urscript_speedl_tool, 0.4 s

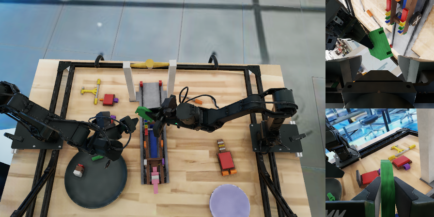R -36 880 370, -91 26 32, 40 32 86, 12. L -103 858 317, 61 49 63, -63 78 0, 66. Camera 1037, 2 92 40, 100 -2 0

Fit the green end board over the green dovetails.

speedl(in_tool([0.001, 0.024, -0.005, 0.18, -0.18, -0.28]), a=5) # right
rq_move(255) # right
speedl(in_tool([0.012, -0.044, -0.033, 0.13, 0.02, 0.29]), a=5) # left
rq_move(46) # left
